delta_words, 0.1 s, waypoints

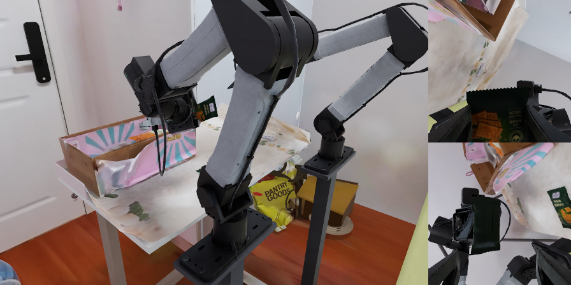R 65 218 805, -82 36 -45, 46 88 -13, 68. L -53 242 736, 39 39 83, -17 -86 49, 47. Camera 401, 0 40 92, 100 1 0

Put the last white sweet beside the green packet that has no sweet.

R right 20 down 10 away 30 tipaway 12 ccw 5 tipright 2 close 13 L left 20 near 30 tipnear 1 cw 5 tipleft 14 close 5
